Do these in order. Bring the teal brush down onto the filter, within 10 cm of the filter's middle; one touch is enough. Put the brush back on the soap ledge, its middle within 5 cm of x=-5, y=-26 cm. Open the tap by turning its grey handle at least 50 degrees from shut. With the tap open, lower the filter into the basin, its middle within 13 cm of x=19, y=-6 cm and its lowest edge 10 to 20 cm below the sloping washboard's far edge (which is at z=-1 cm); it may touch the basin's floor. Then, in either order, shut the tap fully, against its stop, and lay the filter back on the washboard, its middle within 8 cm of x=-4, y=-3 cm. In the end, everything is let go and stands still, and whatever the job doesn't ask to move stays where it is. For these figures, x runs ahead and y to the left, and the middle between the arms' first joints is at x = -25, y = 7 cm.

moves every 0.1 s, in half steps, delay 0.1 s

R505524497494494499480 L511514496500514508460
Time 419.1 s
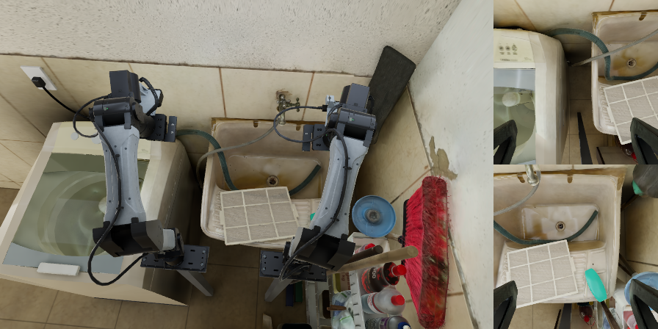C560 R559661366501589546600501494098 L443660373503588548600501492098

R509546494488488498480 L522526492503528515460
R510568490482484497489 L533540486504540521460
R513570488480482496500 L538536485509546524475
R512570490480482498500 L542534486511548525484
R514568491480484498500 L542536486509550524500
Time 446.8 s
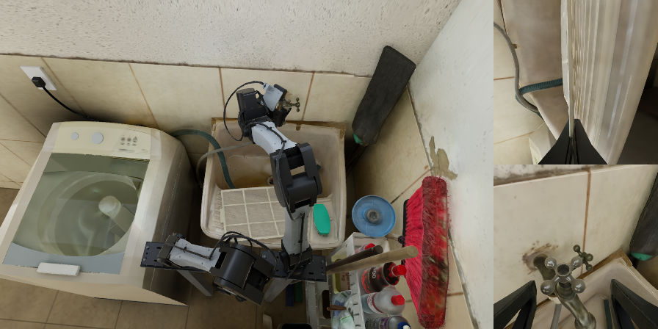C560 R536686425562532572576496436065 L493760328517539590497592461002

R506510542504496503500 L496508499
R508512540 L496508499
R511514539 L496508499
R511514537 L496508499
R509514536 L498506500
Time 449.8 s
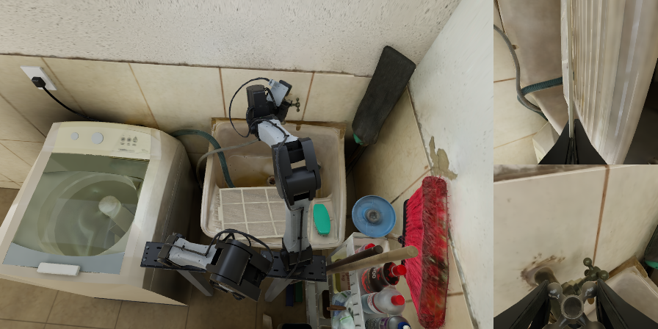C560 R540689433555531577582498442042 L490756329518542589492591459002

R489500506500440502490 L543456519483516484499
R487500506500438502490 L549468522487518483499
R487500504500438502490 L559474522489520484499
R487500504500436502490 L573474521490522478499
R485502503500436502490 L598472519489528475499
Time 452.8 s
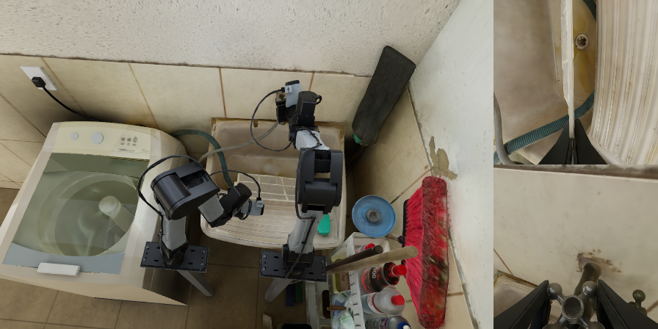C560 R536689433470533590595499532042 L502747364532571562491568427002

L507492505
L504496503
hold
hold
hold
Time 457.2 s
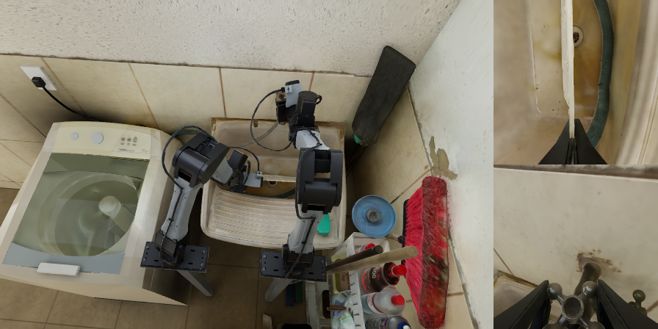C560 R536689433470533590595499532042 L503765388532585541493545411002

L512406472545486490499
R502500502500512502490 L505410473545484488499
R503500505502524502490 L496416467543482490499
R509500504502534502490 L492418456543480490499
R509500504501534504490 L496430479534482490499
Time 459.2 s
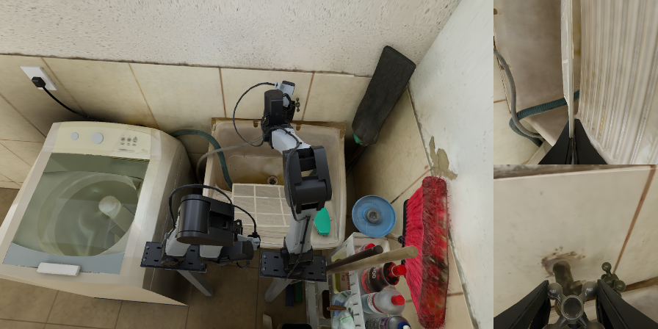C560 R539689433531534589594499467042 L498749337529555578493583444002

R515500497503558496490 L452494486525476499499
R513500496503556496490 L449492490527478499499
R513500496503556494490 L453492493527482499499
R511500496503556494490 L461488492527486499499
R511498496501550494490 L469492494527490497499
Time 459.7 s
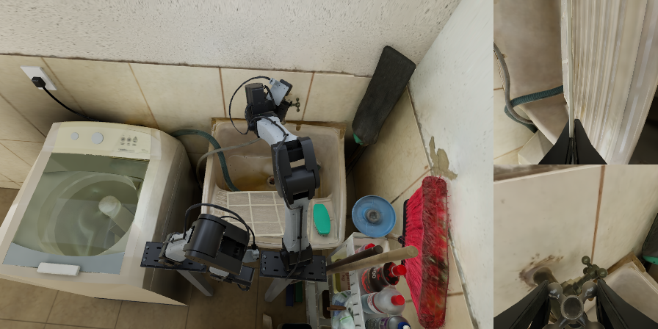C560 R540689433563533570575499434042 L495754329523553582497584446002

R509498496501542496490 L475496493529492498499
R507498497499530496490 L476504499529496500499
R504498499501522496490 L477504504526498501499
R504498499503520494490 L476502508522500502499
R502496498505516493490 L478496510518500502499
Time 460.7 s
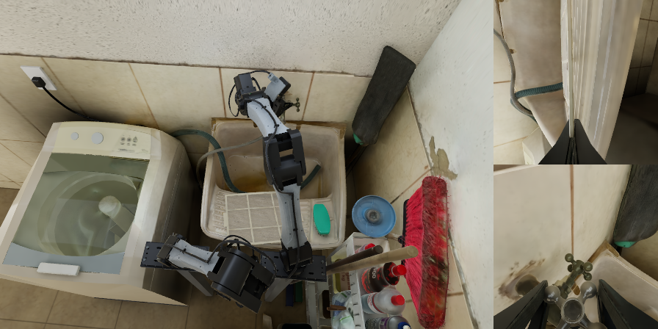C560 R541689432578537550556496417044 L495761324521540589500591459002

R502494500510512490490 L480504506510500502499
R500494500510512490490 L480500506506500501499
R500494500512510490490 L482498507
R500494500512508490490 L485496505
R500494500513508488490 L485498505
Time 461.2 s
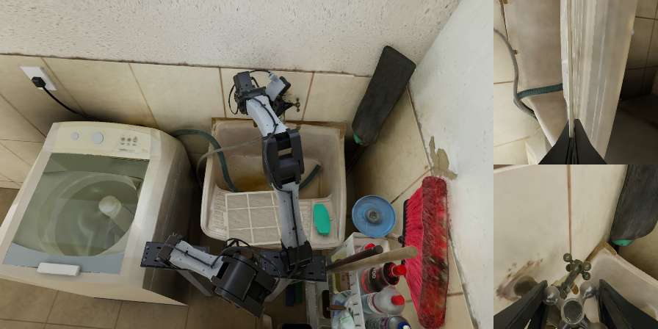C560 R541689432579538548554496416044 L495762324522537590499592462002

R500494500513508488490 L485498505
R500494500513508488490 L485498505
R500494500513508488490 L487498506
R500494500513508488490 L487498506
R500494500513508488490 L489498504
R500494500513508488490 L491498504
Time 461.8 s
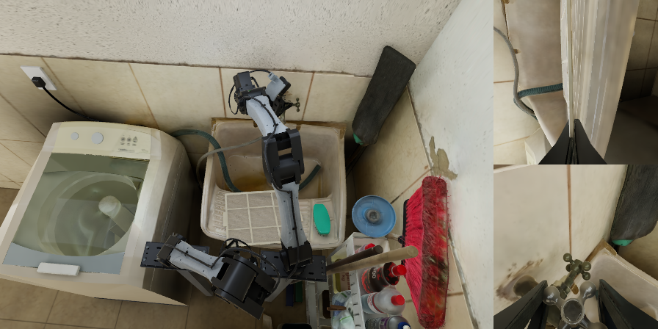C560 R541689432579538548554496416044 L494762324522537590501593462002

R500494500513508488490 L493498503
R500494500513508488490 L495498503
R500494500513508488490
R500494500513508488490
R500494500513508488490
R500494500513508488523 L500500500502500502526
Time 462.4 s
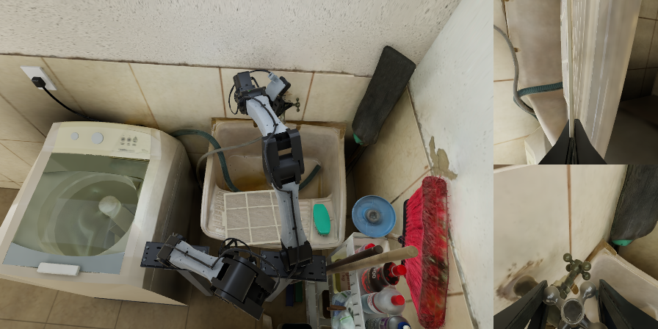C560 R541689432579538548554496416044 L493762324522537590501593462002

R500494500513508488523 L500500500502500502526
R500494498509506487517 L502500500504502503518
R502490488499504485500 L508496500
R493484464491506486500 L498490489506500501500
R481484443482506486500 L485484481506496501500
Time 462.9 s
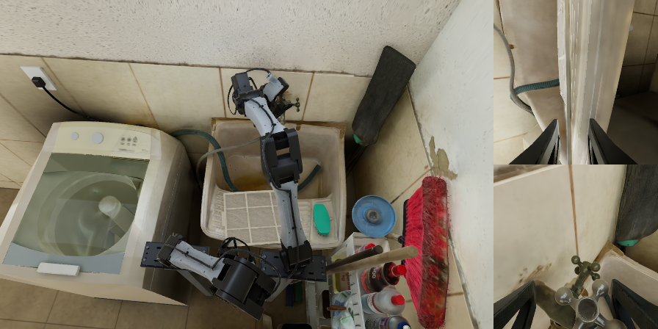C560 R540689434581533549551504414066 L492764324519539590500592461027

R464474444485504491500 L486484469506498501500
R458466455489502494500 L486484467506500501500
R464468464491502494500 L489484471506500501500
R485484471489502494500 L491484484508500502500
R493490472487502493500 L493484484508500502500
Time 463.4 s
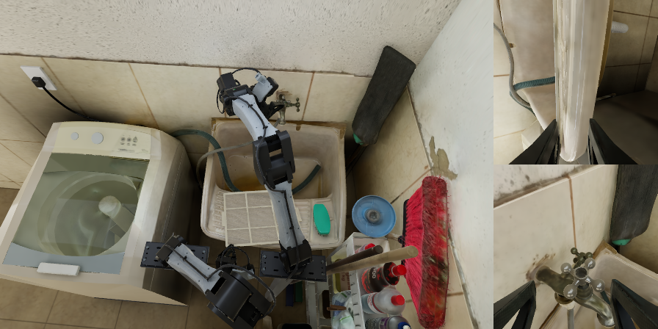C560 R531684428581531549551503414066 L491763317520539590501592460027

R497490475487502493500 L495486483506502503500
R492486480489500496500 L498486479506504501500
R489484482491500496500 L500486482506504501500
R491486482491500494500 L499486484506504501500
R493488482491500494500 L499488485506504503500
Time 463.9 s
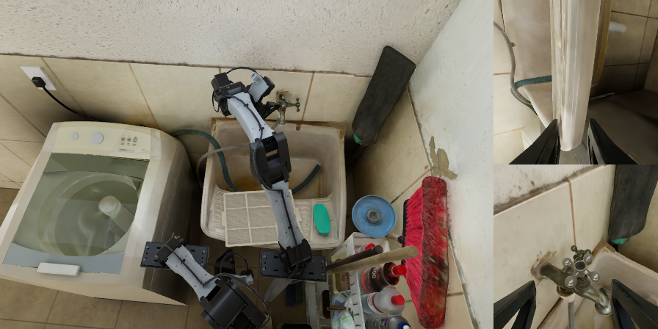C560 R528681427581531549550504414066 L490763313520539590501592460027

R495490483489500494500 L499488485506504503500
R495490483489500494500 L501488486506504501500
R499492485489500494500 L502488492506504501500
R503496484487500493500 L502488498506504503500
R507498485487500493500 L502488500507504504500
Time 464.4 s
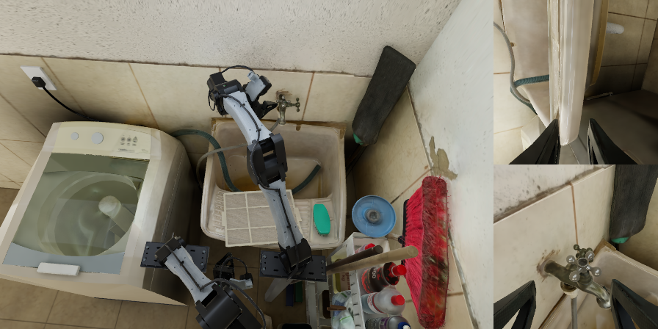C560 R525680426581531549550505414066 L489763310520539590501592460027

R509498487489500494500 L504488501507504504500
R508498489489500494500 L504488501506504503500
R508498489489500494500 L506488501506504501500
R508496491491500494500 L506490501506504501500
R505496495494500497500 L506492499504504501500
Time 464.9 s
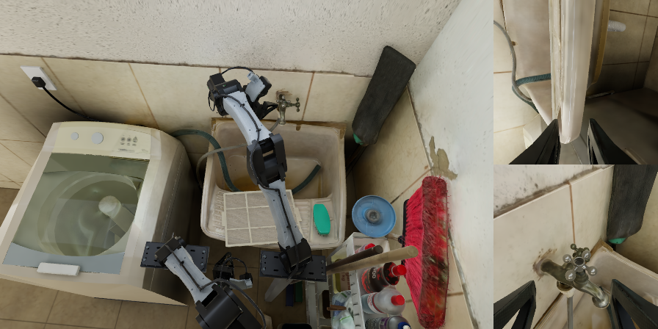C560 R526680425582531548550501414066 L489762311519538590500592461027

R505496497 L506494499
L506496499
L506496499
L504498499
hold
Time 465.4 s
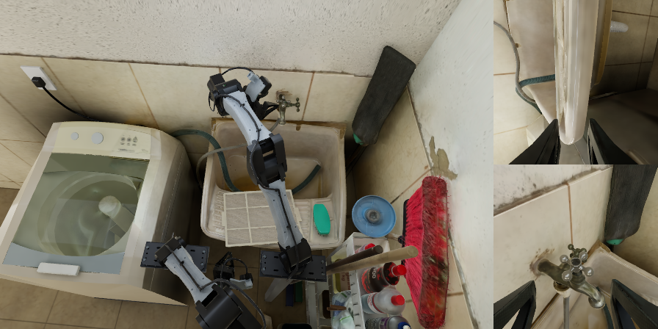C560 R526680424582531548550500414066 L489761311520537591500593462027

hold
hold
hold
hold
hold
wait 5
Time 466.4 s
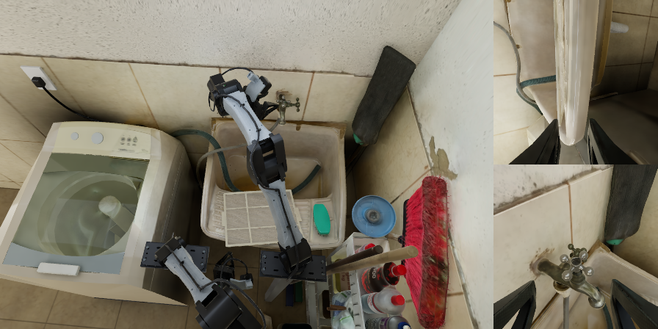C560 R526680424582531548551499414066 L490761311521537591499593463027

hold
hold
hold
hold
hold
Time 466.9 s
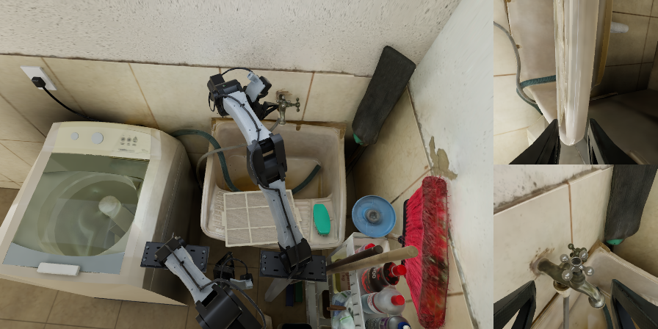C560 R526680424582531548551499414066 L490761311521537591499593463027

done
